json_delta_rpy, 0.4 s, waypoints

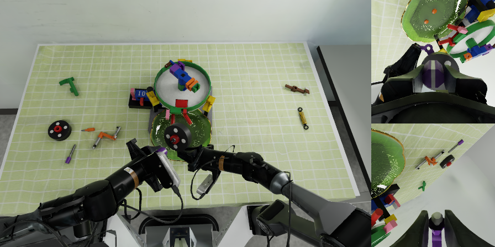R 200 -18 178, 34 84 -42, -61 54 58, 15. L 172 47 268, 59 -47 -66, 80 48 36, 28. Camera -3 1 868, 41 -4 -91, -4 -100 3

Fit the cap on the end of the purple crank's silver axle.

{"right": {"grip": 0.00}, "left": {"position": {"x": 2.9, "y": -3.7, "z": 30.0}, "rotation": {"roll": -2.9, "pitch": -5.1, "yaw": -3.0}, "grip": 0.00}}
